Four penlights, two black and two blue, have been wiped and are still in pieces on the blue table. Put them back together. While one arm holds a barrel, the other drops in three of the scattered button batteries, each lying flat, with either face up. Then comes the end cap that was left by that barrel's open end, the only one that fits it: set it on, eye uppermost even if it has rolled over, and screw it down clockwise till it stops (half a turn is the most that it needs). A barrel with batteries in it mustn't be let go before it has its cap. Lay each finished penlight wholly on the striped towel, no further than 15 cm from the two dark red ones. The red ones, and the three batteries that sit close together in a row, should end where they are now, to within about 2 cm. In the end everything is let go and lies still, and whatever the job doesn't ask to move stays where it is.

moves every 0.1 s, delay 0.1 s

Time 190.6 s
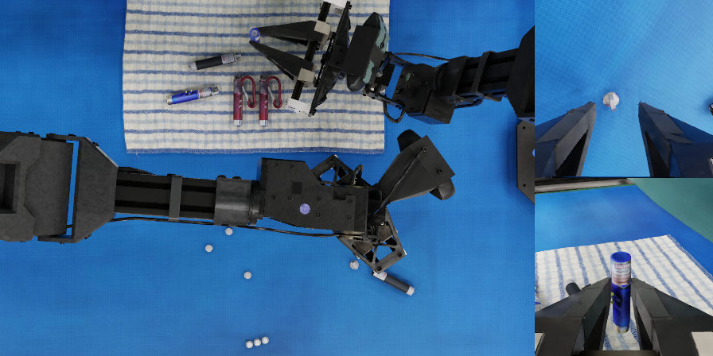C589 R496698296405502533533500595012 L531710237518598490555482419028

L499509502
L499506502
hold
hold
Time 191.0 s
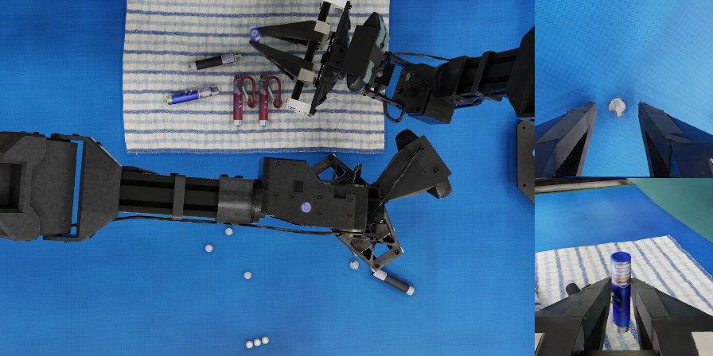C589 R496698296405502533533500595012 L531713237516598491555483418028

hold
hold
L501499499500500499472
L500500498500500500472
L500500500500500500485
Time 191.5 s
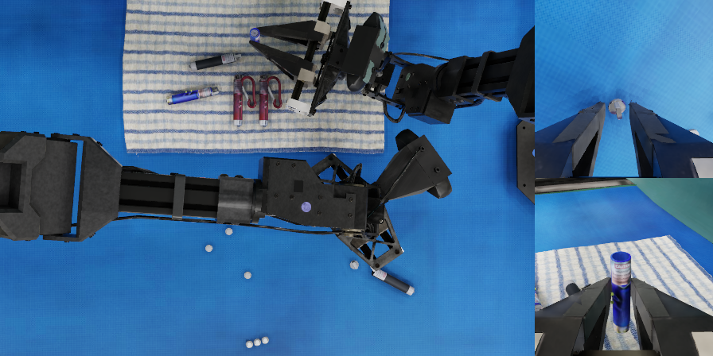C589 R496698296405502533533500595012 L531713237516598491555483418008

hold
hold
hold
L500477499
L500457499
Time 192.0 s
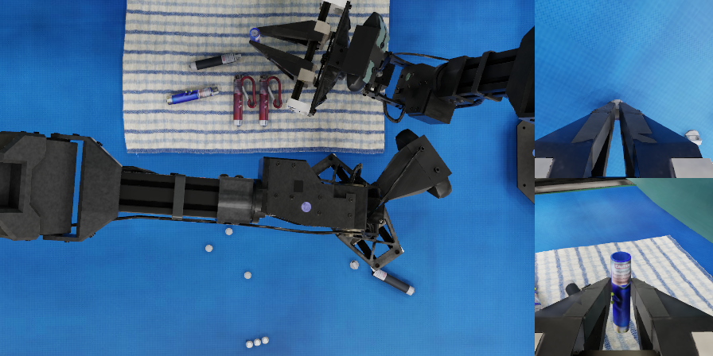C589 R496698296405502533533500595012 L531713237516598491555483418001

L499440505
L497432511501498498500
L492442523501496497500
L488456534502494497500
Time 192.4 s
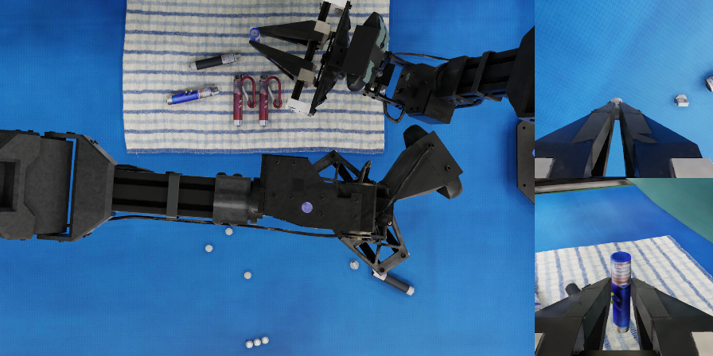C589 R496698296405502533533500595012 L529699238513599491556485418001

L486469538503493498500
L483477540503493500500
L482480538503493500500
L482481537503493500500
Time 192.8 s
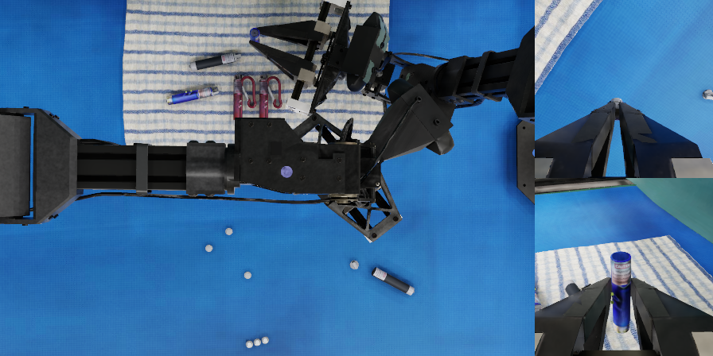C589 R496698296405502533533500595012 L523691251512599495562488422001

L482480538503493499500
L481482538503493500500
L482481537503494500500
L481483538503494500500
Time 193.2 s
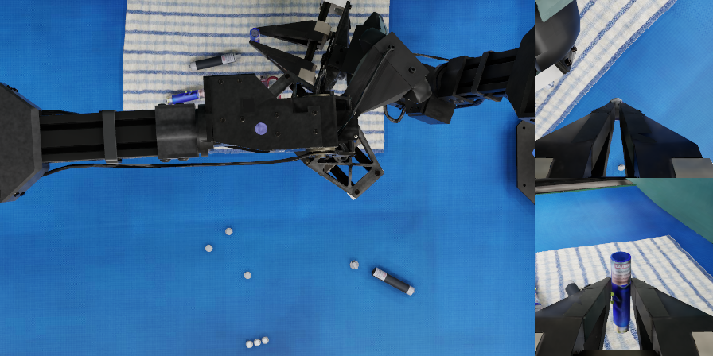C589 R496698296405502533533500595012 L516687263511599499568492427001

L480483538503493500500
L481483538503494500500
L481484538503494500500
L480485538503494501500
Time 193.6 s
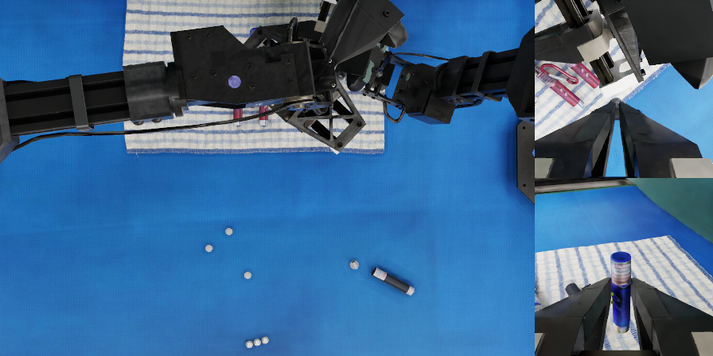C589 R496698296405502533533500595012 L510683275509600502573495432001

L480485537503494501500
L481492534503495500500
L483497530502496500500
L486501525502498499500
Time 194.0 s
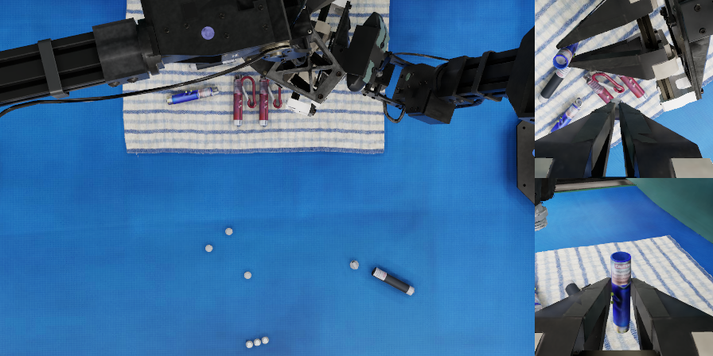C589 R496698296405502533533500595012 L503681287507600505577498437001

L490500519
L493501514
L495502511
L496503510
